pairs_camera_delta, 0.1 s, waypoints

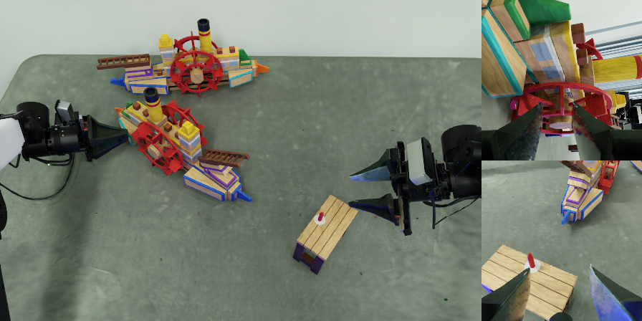R 202 53 657, -86 14 49, 20 -79 58, 49. L -255 -53 809, 96 -11 27, 20 -44 -87, 24. Camera 708, 0 -58 -81

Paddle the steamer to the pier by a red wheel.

R: position x=+0 y=-1 z=+0 grip=+1 | L: position x=+7 y=-4 z=+0 rotation rx=+0.5 ry=-0.4 rz=+0.0 grip=-1
